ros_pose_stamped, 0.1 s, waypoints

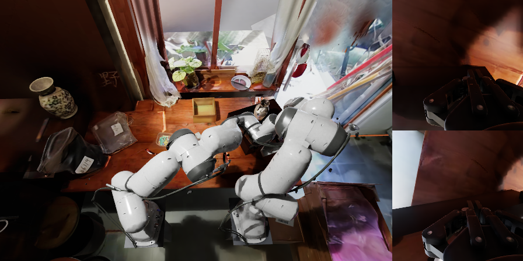R 407 -520 76, -9 38 -92, -31 87 39, 11. L 350 -364 76, 4 3 -100, -34 94 2, 10. Camera -198 0 1203, 52 0 -85, -2 -100 -1
right_pose: {position: {x: 0.4068, y: -0.5197, z: 0.0762}, orientation: {x: 0.164, y: -0.966, z: -0.201, w: 0.014}}
right_gripper: {position: 0.0111}
left_pose: {position: {x: 0.3502, y: -0.3644, z: 0.0756}, orientation: {x: -0.173, y: 0.985, z: 0.014, w: 0.021}}
left_gripper: {position: 0.0103}

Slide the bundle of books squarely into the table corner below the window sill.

right_pose: {position: {x: 0.4360, y: -0.5014, z: 0.0861}, orientation: {x: 0.153, y: -0.969, z: -0.193, w: -0.008}}
left_pose: {position: {x: 0.3896, y: -0.3461, z: 0.0800}, orientation: {x: -0.154, y: 0.987, z: 0.003, w: 0.038}}
left_gripper: {position: 0.0104}
